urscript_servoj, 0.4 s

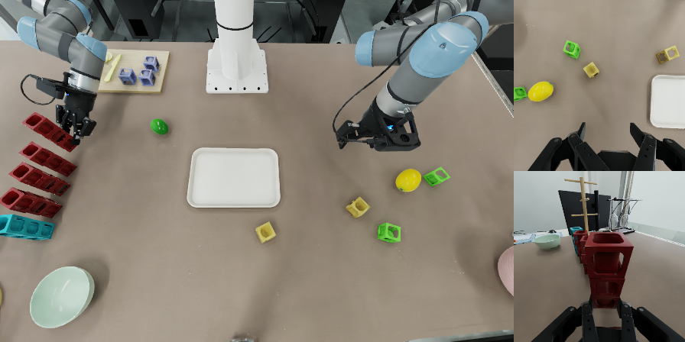R joints 11 -109 115 -78 47 122, 383 -557 66, 70 -42 -57, -51 -86 0, 45. L joints -51 -113 -107 -84 -123 -50, 503 335 181, 0 0 -100, -1 -100 0, 88. Camera 804 10 700, -41 7 -91, 5 100 5
servoj([0.1845, -1.8967, 2.0004, -1.3650, 0.8266, 2.1207]) # right
rq_move(123) # right
servoj([-0.8939, -1.9636, -1.8750, -1.4697, -2.1489, -0.8670]) # left
rq_move(0) # left

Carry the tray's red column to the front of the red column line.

servoj([0.1715, -1.8904, 1.9115, -1.2966, 0.8209, 2.1380]) # right
rq_move(241) # right
